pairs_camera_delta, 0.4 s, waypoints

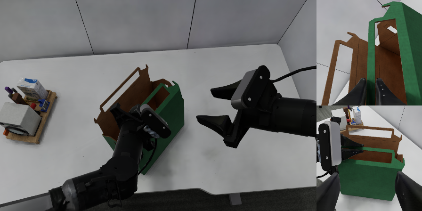R 103 1 491, -74 -13 66, 49 -78 40, 61. L -52 14 640, 7 -55 83, 58 70 42, 9. Camera 845, 0 -45 -89

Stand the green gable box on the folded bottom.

R: position x=+0 y=+0 z=+1 rotation rx=+0.5 ry=+0.1 rz=-0.3 grip=-1 | L: position x=+7 y=+8 z=+5 rotation rx=+0.3 ry=-1.7 rz=+0.1 grip=-9
